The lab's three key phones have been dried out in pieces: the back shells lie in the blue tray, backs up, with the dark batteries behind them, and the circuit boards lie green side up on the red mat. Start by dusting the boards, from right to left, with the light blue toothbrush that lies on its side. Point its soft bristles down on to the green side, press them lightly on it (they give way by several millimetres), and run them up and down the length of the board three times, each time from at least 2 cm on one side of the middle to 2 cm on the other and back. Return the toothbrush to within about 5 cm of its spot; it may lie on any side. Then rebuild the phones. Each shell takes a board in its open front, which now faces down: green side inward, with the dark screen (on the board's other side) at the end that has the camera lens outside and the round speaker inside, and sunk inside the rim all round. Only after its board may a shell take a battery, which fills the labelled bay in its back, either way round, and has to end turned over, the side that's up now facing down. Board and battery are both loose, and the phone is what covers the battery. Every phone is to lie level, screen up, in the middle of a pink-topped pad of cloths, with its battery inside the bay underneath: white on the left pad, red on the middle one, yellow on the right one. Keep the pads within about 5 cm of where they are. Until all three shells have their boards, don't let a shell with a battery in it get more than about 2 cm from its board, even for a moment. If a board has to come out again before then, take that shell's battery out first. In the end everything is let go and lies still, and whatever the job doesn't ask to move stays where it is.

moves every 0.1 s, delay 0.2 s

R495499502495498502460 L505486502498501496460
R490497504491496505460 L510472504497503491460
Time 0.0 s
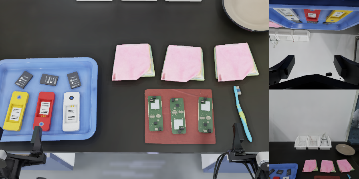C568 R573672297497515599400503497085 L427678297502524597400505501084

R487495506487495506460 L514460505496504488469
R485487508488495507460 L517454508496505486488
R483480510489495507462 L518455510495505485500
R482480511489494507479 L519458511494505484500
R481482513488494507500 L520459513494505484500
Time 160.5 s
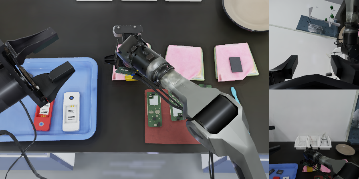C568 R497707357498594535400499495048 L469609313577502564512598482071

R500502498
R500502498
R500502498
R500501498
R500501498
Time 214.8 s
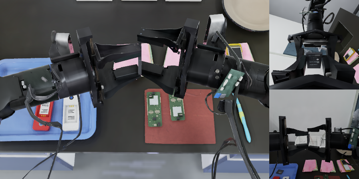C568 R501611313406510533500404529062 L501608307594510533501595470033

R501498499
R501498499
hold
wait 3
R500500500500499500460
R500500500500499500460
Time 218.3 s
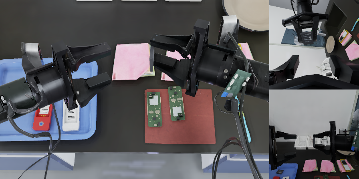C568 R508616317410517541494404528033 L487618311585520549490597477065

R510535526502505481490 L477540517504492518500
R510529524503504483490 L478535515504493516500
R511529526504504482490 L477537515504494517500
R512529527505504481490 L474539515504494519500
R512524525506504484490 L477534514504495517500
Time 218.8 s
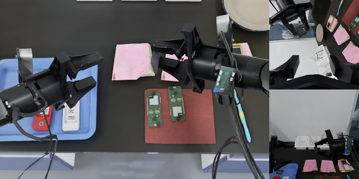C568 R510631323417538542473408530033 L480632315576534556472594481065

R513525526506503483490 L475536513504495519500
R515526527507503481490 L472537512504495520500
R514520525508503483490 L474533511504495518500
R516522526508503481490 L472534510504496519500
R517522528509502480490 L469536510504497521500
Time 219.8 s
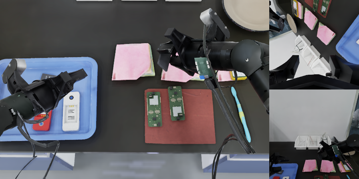C568 R518657337441570541435429527033 L464656318553558562436575485065

R522513532512500479490 L466531505504499523500
R519506527512500483490 L471526505504499519500
R521507529513499482490 L469527504504501521500
R523507532514498480490 L465528503504502523500
R525510538515496476490 L460532502504503527500
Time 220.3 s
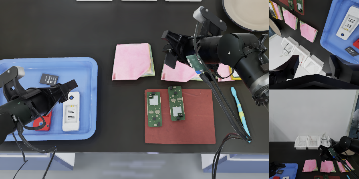C568 R524668344458581540419446524033 L455666318540567563420559488065

R526513540516495474490 L459534500503504529500
R525513540515494474490 L460533499502506529500
R524513540515493474490 L461532499501507528500
R519501533514494481490 L470523501502505521500
R516503530512494483490 L474522501500505519500
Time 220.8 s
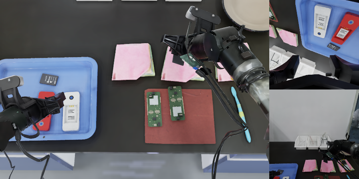C568 R531682353479589541406470516033 L443678315523576561406534493065

R513506529511493484490 L475525501499506519500
R513509529510492484490 L474527500497507520500
R511515524507493486490 L476531500495507518500
R508514519506494490490 L479532500493507516500
R506511516505495492490 L482531501492506514500
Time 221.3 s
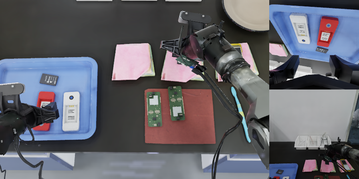C568 R536695359494592538401489510033 L435686313512581558401515499065

R505504515506495493490 L484527501493506512500
R505492516508495494490 L487525501493505510500
R505482516510495495490 L489524501493504508500
R505475517512496496490 L491523500493504507500
R505475516512496496490 L492520501495504506500
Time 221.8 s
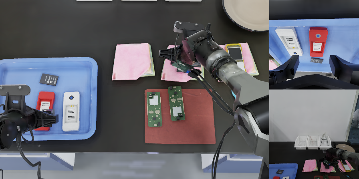C568 R537708359498595531401495509033 L431695312506588548400505503065

R505475516511496496490 L492516502496504506500
R505475515511495497490 L492515502496503505500
R504477513510496497490 L492514501496503505500
R504481510508497498490 L493514502496503505500
R504489506505498498490 L493512503497503505500
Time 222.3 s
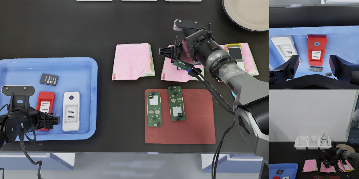C568 R537706361499594535400496507033 L431701311505591540400504503065

R503496502 L493508503499504505500
L493505503500504505500
L493504503500504505500
R501502499 L493504503500503505500
L493505502500503505500
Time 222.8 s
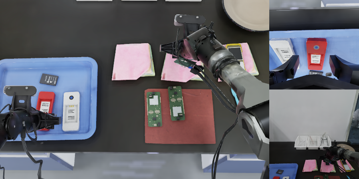C568 R538702363499591541400497504033 L431703311505593537400504503065

L494503502501503504500
L496502501
L498502499
L499502498
L499502497
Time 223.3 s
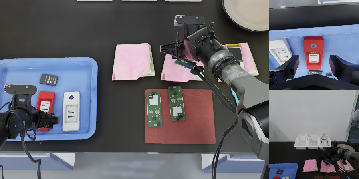C568 R538702363500592540400498504033 L429704313503592538400500506065

L500502498
hold
hold
hold
hold
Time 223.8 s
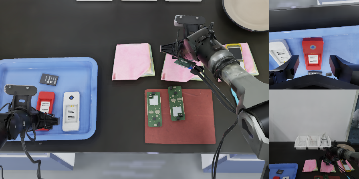C568 R538702363500592540400498504033 L429704312502593538400500507065

R500505498498500499490 L500505500497500500500
R500510497497500499490 L500509499495500500500
R500512496497500499490 L500511500495500500500
R500513496496500499490 L500506502497500500500
R500513496496500499490 L500504503497500500500
R500513497497500499490 L500504504
R499513498497501499490 L500505503497500500500
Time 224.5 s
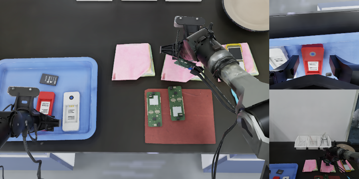C568 R538703363500592539400498504033 L429708311502595532400500507065

R499511498497501499490 L500503503
R499511498497500499490 L501502503498500500500
R499509498 L501502503498500500500
R499507499 L501501502
R499505499 L500499502
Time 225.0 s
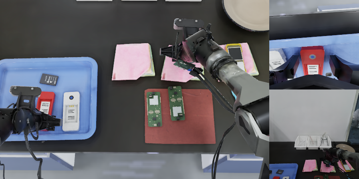C568 R538706362501593537400499505033 L429711311502596528400500507065

R498505499 L500498502
R499505499 L500497503
R499505499 L500497503
R499504499 L500497503
R498502500 L500498501
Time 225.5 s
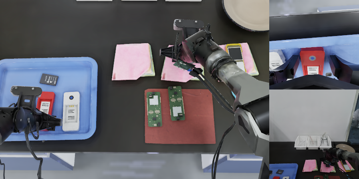C568 R538707362501593537400499505033 L429712311502596527400500507065

R498500500
hold
hold
hold
R500500499500500500540 L500500499500500500460
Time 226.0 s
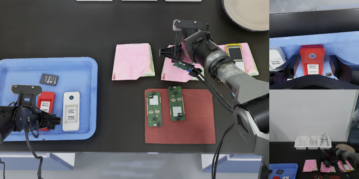C568 R538708362501593536400499505033 L429711312502596527400500507065

R501500499500500500540 L500500500500500500460
R501500499499500500534 L500500500500500500460
R501500499499500500514 L500500500500500500460
L500500500500500500460
L500500500500500500460
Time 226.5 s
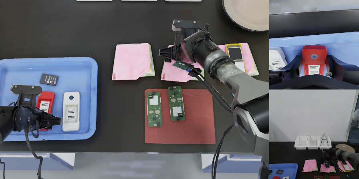C568 R538708362501593536400499504071 L429711312502596527400500507048

hold
hold
hold
hold
R500477501505501502500 L500481502508500499490
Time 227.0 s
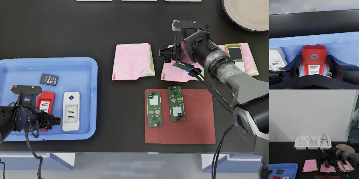C568 R538708362501593536400499504072 L429711312502596527400500507048

R499455501510501504500 L500463505517500499490
R496439494511503510500 L505450506522498496490
R493435487509506515500 L510448505523496493490
R489445479504507520500 L519452506518493487490
R486454475501508522500 L527455509515491482490
R484462473499507523500 L535459512510491478490
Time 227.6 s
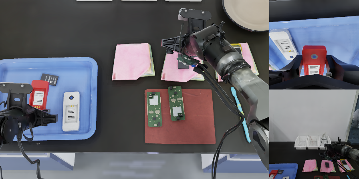C568 R536689361493589546401488507072 L430695314505587548400503505048

R482466473498507523500 L539458516508492475490
R481467474498506524500 L542459516505493474490
R479468475497506525500 L544460515503494473490
R479467476497505525500 L545460513501494472490
R479467476497505525500 L546460512500495472490
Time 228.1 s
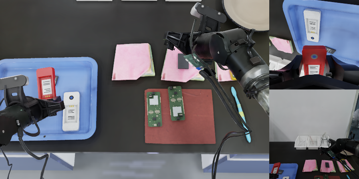C568 R530672350471583547410459518072 L443681316522579557405530495048

R479466476497504525500 L547459510499496472490
R479465476497504526500 L547458509498497472490
R479463475497503526500 L547456507497498472490
R479462475497503527500 L547454504497499471490
R480460475497503527500 L547452501496500471490
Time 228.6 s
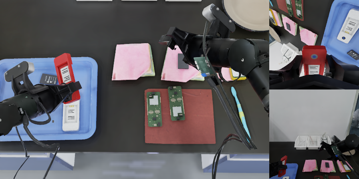C568 R523656340449572547429434523072 L460666319545570556421560489048

R481459476497502527500 L547450499495501471490
R483459476496501527500 L546448496495503471490
R484458475496501528500 L545446493494504471490
R486458475496500528500 L544443490493505471490
R487457474496499528500 L543441488493505470490
